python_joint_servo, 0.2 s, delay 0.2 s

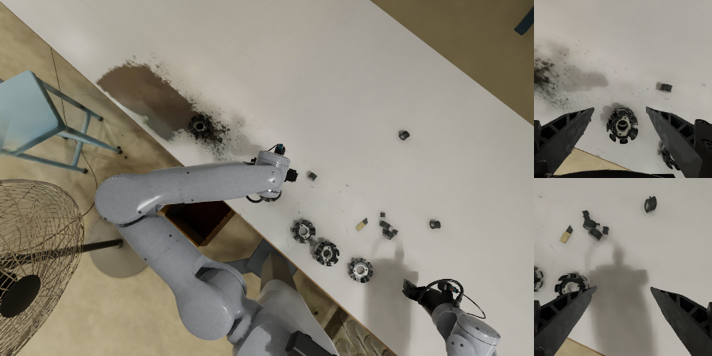R joints -32 11 21 -131 117 59 -30, 300 -310 128, 25 7 -97, 29 -96 0, 78. L joints -23 -12 28 -126 -165 24 77, 340 267 145, 20 6 -98, 29 -96 0, 78. Camera 220 214 1015, 10 7 -99, 57 -82 0
right.servo_j([-0.559, 0.192, 0.364, -2.293, 2.038, 1.036, -0.517])
right.gripper.move(0.078)
left.servo_j([-0.409, -0.202, 0.480, -2.207, -2.882, 0.425, 1.348])
left.gripper.move(0.078)

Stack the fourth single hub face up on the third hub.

finish()
